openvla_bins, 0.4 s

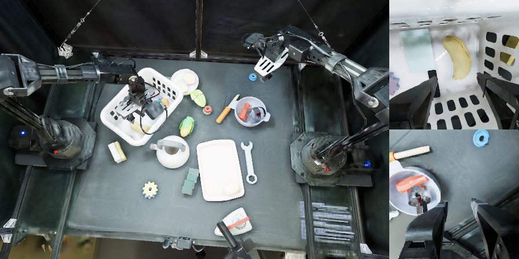R 262 -193 922, -1 34 94, 71 -66 25, 31. L -210 -49 932, -6 55 83, -59 65 -48, 52. Camera 942, 0 -34 -94

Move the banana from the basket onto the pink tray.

134 114 139 127 129 129 135 128 128 128 128 128 128 217
